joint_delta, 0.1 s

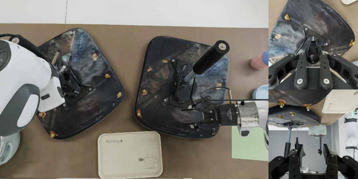R joints -7 -9 5 -134 67 100 56, 449 -181 238, -7 91 -42, -100 -7 1, 45. L joints 18 1 -38 -104 0 105 93, 547 252 253, 1 -1 -100, -94 34 -1, 26. Camera 450 15 874, 15 -1 -99, 1 -100 1

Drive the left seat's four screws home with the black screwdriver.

R500500500500500500500499 L445625486643583448350474
